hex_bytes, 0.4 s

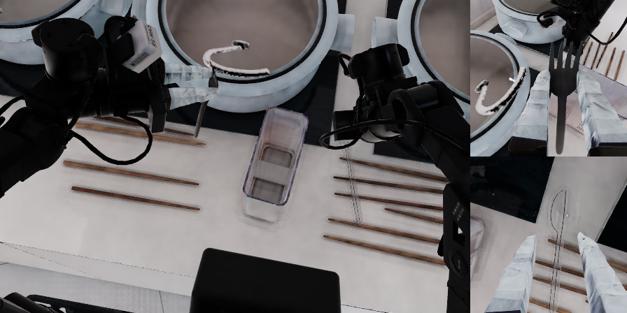R 202 814 324, -10 96 27, 99 8 10, 40. L -36 603 305, 95 22 22, 25 -11 -96, 25. Camera 884, 0 95 32, 100 0 0

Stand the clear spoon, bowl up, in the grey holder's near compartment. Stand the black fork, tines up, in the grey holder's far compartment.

80682D8907717438179709CB9129AE6E1A198E0FFF
